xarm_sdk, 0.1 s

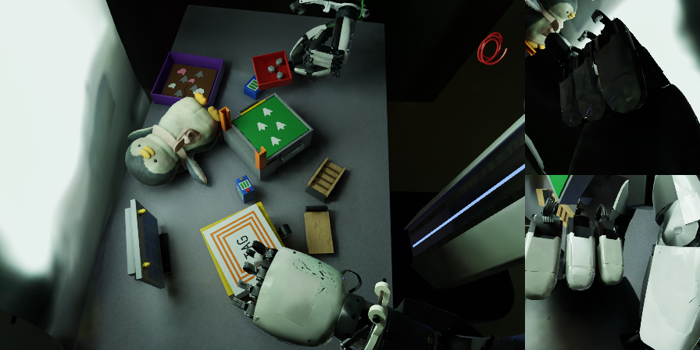R 389 -232 81, 54 0 -84, 25 -95 16, 17, tips 42 94 67, 45 51 72, 24 75 5, 38 73 -10, 51 70 -25. L 437 282 188, 8 -74 -67, 93 -19 31, 35, tips 34 -99 76, 37 -39 78, 22 -73 12, 37 -72 -1, 51 -71 -14. Camera 461 380 678, 1 -46 -89, -100 -2 0
right.set_servo_cartesian([389.4, -231.6, 80.6, 169.0, -30.8, 20.3])
right.set_gripper_position(149)
right.move_thumb(41.6, 94.0, 67.0)
right.move_index(45.1, 51.2, 71.7)
right.move_middle(24.1, 75.0, 4.9)
right.move_ring(38.1, 72.6, -9.8)
right.move_little(50.8, 69.5, -25.2)
left.set_servo_cartesian([437.2, 282.4, 188.3, 155.2, 42.2, 61.5])
left.set_gripper_position(311)
left.move_thumb(34.4, -99.4, 75.5)
left.move_index(36.7, -38.6, 78.2)
left.move_middle(22.0, -72.9, 12.2)
left.move_ring(37.0, -72.0, -0.6)
left.move_little(51.4, -70.6, -13.7)

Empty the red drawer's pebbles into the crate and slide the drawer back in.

right.set_servo_cartesian([427.4, -227.6, 94.5, 172.6, -32.3, 14.5])
right.set_gripper_position(0)
left.set_servo_cartesian([437.2, 282.5, 188.3, 155.2, 42.2, 61.5])
left.set_gripper_position(358)
left.move_thumb(34.4, -98.9, 75.4)
left.move_index(36.7, -38.7, 78.1)
